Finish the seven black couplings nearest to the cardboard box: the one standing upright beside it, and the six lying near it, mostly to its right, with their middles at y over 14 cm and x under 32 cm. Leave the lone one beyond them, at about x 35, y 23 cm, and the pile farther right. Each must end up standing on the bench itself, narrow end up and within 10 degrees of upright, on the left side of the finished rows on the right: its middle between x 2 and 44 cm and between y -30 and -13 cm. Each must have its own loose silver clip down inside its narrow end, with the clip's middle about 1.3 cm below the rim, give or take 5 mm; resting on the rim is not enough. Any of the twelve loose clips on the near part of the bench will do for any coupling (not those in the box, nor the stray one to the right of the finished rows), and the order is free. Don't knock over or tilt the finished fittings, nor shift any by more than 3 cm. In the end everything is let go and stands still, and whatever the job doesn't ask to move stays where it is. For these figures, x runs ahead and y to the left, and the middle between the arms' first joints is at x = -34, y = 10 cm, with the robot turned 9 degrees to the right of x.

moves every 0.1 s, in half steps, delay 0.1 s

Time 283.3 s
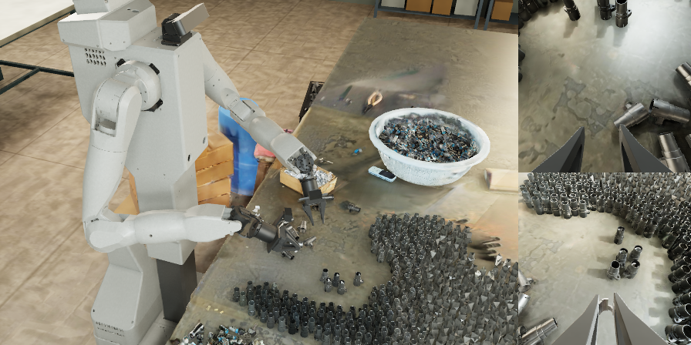C535 R537798577586551499504491400015e384789591 L556811624520573435402513485034e487775751

R509506493505508498500 L510496557515502499500
R508506495505508498500 L513494556513502499500
R508510486505510498500 L505494562517504500500
R508514478505514498500e511504517 L500494575521508501500
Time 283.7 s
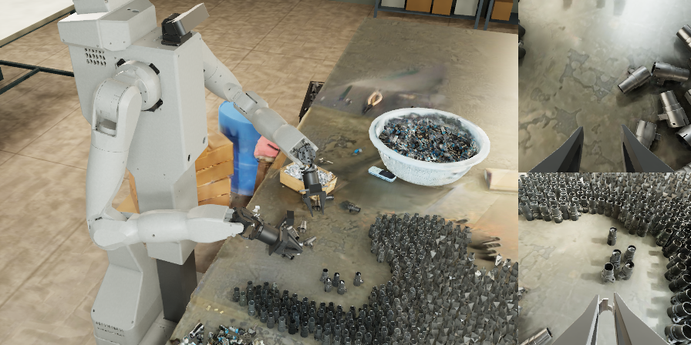C535 R539798574586550494497494400015e387790595 L557810635517580442401514490035e491769759

R507510492504508500500e506502507 L512494558513502499500
R507508492503508499500 L513494556513502499500
R508508484505510498500 L506496564517504500500
R508512484505512498500 L500496573519506501500
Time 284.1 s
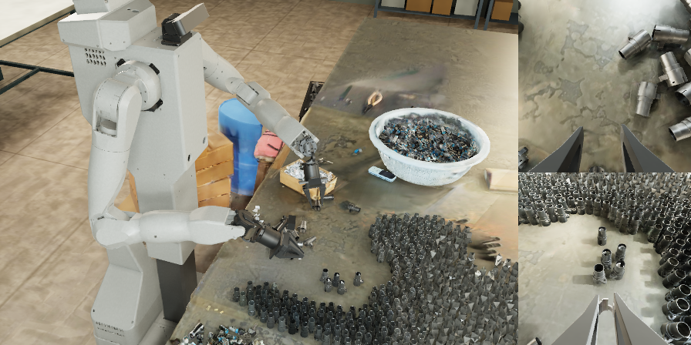C535 R540800571586550490490497401015e388791598 L557810647514586451401514495035e494762767

R513514488505512498500 L514494582520502499500
R517514494503510497500 L513496580520502499500
R514512497503506499500 L510494559515502499500
R515512493503506499500 L506508541511502500500
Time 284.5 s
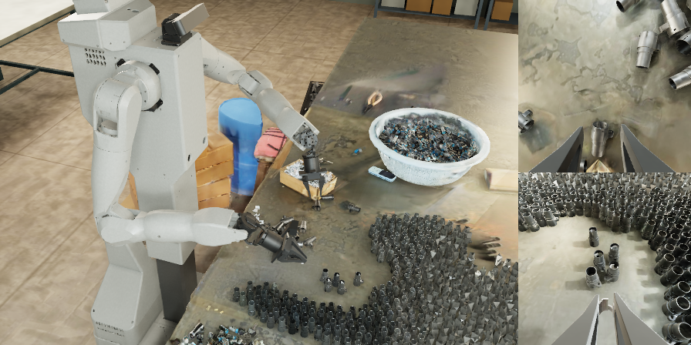C535 R542803569586549485483500401015e391792602 L558809661513591461401514499035e496755775

R517514489503508499500 L508520531509500499500
R524516494503506499500 L502528511
R526514505 L502530501
R519508507 L504518495
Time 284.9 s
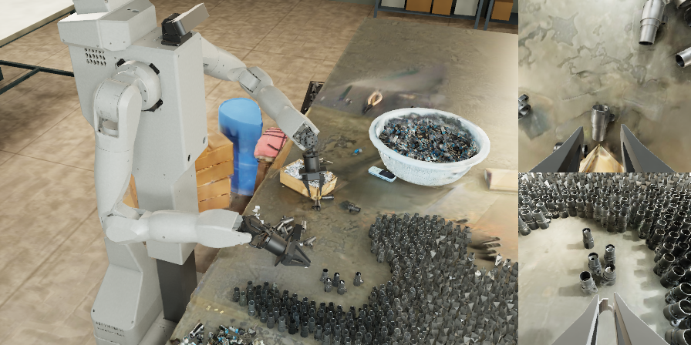C535 R546805567585549483479501402015e395793604 L558812666513593466401514500035e496752778

R516508504 L502514490
R514510503e509500493 L501514492
R516510504e510500491 L501516492
R509504504 L502510494
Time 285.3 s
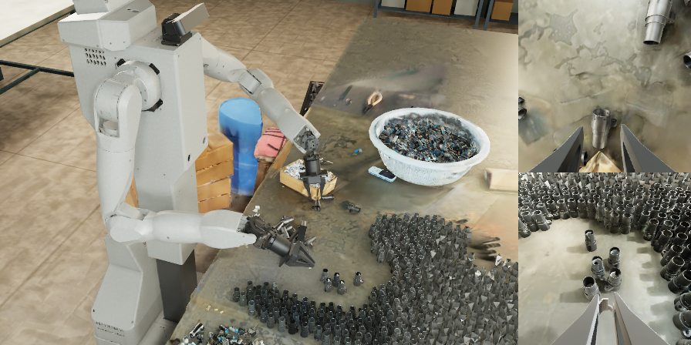C535 R549807569586549483479502402015e397793604 L559815665513593466401514500035e496754776

R509504499 L500512494
R511508500 L503512493
R515510501 L503516493
R510506502 L500510494
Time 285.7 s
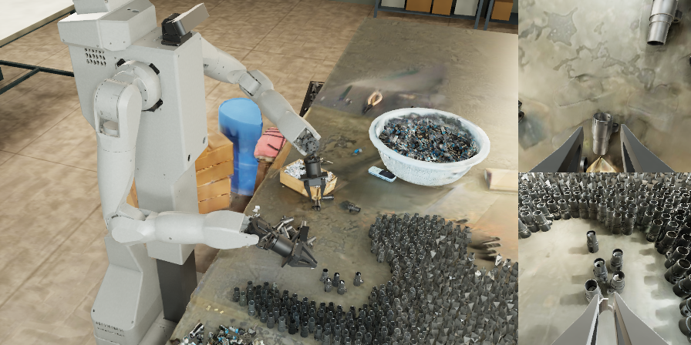C535 R551808569586549483479502402015e399793604 L559817664513593466401514500035e496755775

R504502501 L500506496
hold
Le506494502
Le506494502
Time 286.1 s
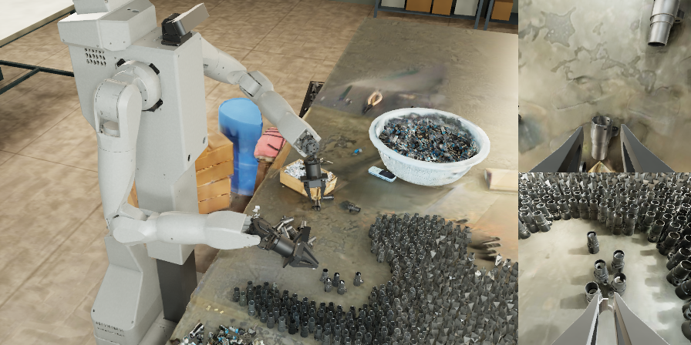C535 R552808569586549483480502402015e400793604 L559818664513593466401514500035e496755774

hold
L504496501
L504496501
hold
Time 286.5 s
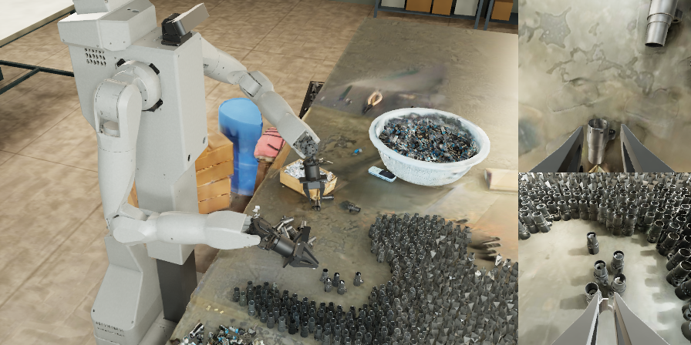C535 R552808569586548483479502402015e400793604 L559819663513593466401514500035e497755774

hold
hold
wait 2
R507504503 L502488505508508507500
R515510506 L503474510518514515500
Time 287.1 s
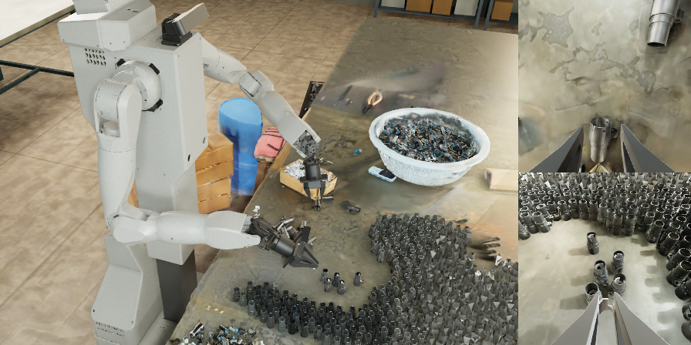C535 R552808569586548483479502402015e400793604 L558819663511594467401512501035e498754774

R519512507499500497500 L518468509521512517500
R522504504 L534466506520506514500
R520506503 L530492499512502507500
R520508503499502497500 L517518489
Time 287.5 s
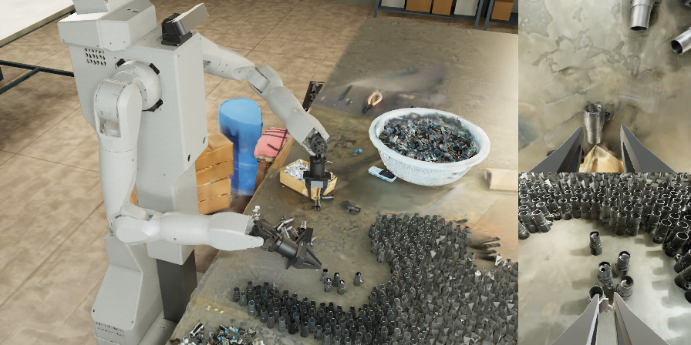C535 R555811570586548482479502402015e402793605 L560815666498598478400500509035e506748771

R522506504 L493528489
R521508508 L478524496
R521508506 L490510498
R520508503
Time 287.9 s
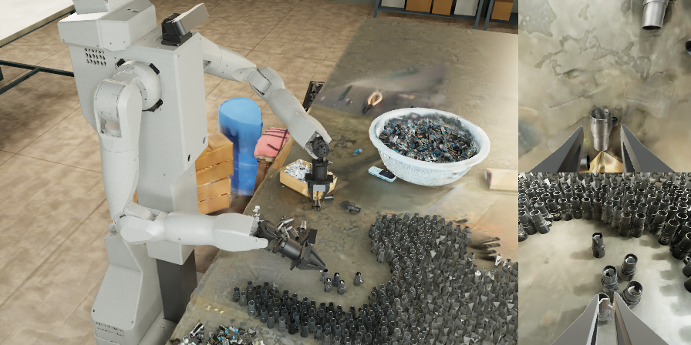C535 R558813571586547482478501402015e405793606 L560819665497598480400499509035e508749769

R513506501
R510504502
R510504502
R509504504
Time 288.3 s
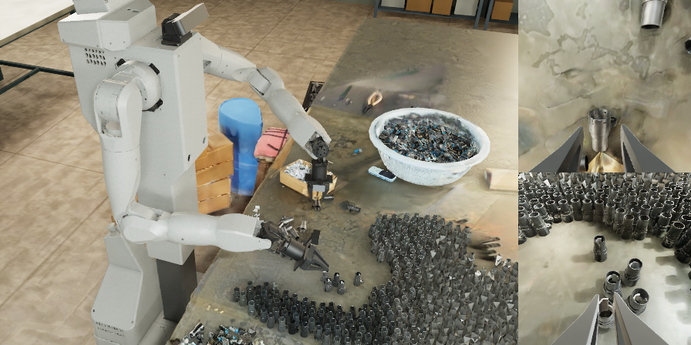C535 R561814572587546481478501402015e407793606 L560819665497598480400499509035e507749769

R509504505
R506506507
R504506506
R502510505
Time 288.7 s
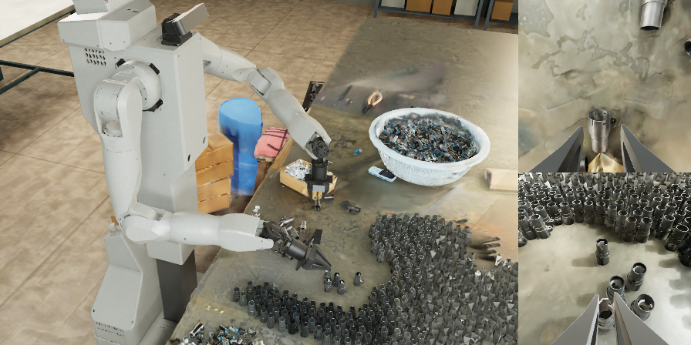C535 R562814572587546481478501402015e409793606 L560819665497598480400499509035e508749769

R500516504
R500514504
R499512504
R497510503
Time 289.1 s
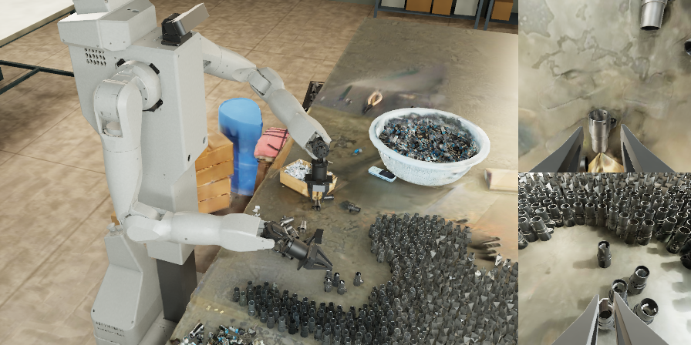C535 R563814573587545481478501402015e410793606 L560819665497598480400499509035e508749769

R497510503
R497510503
R497510501
R497508501
R497508501
R497508501
R497508501
R497506501
R497506501
R497506501
R497506501
R497506501
R497506501
R497504501
R497504501
R497504501
R498504499
R498504499
R498504499
R498504499
R500496500 L501510498
R500486500 L500520494
R503480499 L498528493
R505472498 L497528490
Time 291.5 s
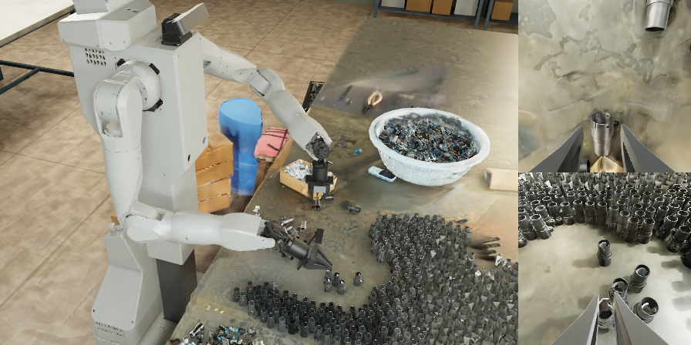C535 R563814573586547481478501402014e410793607 L560820664498598480400499509035e508750768

R498458495498508495500 L496530494
R488442491497514492500 L498530495
R467438490496522488500 L499520497
R452434486497528486500 L498510499
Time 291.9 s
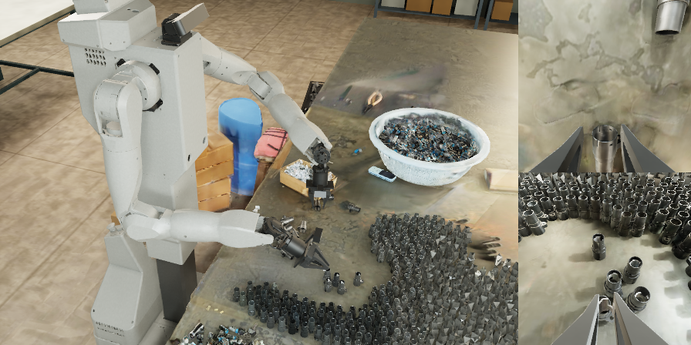C535 R560813572583549475472500404014e408793610 L561825663498598479400499509035e507752766

R444444483497530486500 L497504501501502498495
R447452487498528489500 L499502502501500498495
R474460490497520490500 L499502502500500500494
R497464492498514489500e497500503 L499502502500500500494
